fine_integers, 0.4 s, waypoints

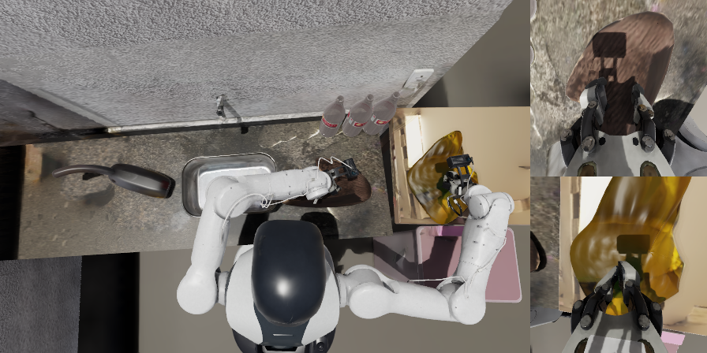R 385 -623 124, 53 10 -84, 17 -99 -1, 0. L 372 -212 79, 17 -46 -87, -93 -37 1, 40. Camera 154 -5 1357, 18 6 -98, 2 -100 -6
38492,-62328,12362,-29506,-2443,-8604,0,37240,-21182,7851,23078,-15616,5851,4011

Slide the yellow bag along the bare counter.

37997,-61953,13477,-29465,-2421,-8653,0,37003,-21492,6933,25429,-13328,5844,4000
